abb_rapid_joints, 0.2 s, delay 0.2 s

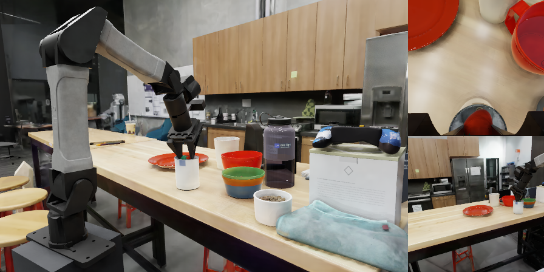R joints -6 93 69 -36 -7 -14, 365 -29 92, 50 7 -86, 17 -99 1, 34. Camera -265 -484 263, 84 52 -13, 52 -85 -3
MoveAbsJ [-6.3,92.9,69.0,-36.5,-7.4,-14.2], vmax, fine, tool0;
g_MoveTo 34.4;

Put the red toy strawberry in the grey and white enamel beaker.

MoveAbsJ [-6.4,96.4,70.8,-36.5,-7.6,-14.1], vmax, fine, tool0;
g_MoveTo 23.2;
